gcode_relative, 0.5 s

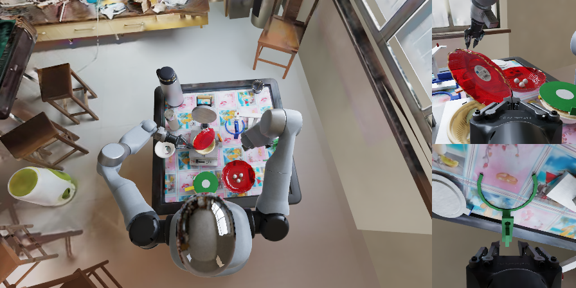R 449 -400 154, 22 -59 -77, 94 35 0, 34. L 437 72 160, -35 -87 -35, -92 38 -4, 2. Camera 19 -27 1361, 34 -2 -94, -8 -100 0

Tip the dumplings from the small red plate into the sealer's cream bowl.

T1 G91 G1 X0.0 Y0.0 Z0.0 A0.0 B0.0 C0.0 S35.3
T2 G91 G1 X2.0 Y36.1 Z13.6 A5.4 B-11.1 C4.8 S0.0
